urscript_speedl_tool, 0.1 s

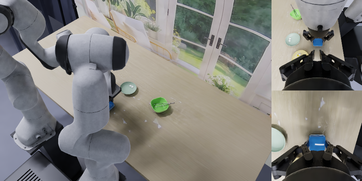R -164 1097 810, 1 100 -1, -62 0 -78, 59. L -232 1011 872, 40 86 -32, -61 -1 -79, 20. Camera 1122, 0 77 64, 100 0 0

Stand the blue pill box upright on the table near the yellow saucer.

speedl(in_tool([-0.001, 0.000, -0.003, 0.00, 0.00, 0.00]), a=5) # right
rq_move(198) # right
speedl(in_tool([0.000, 0.000, 0.000, 0.00, 0.00, 0.00]), a=5) # left
rq_move(195) # left
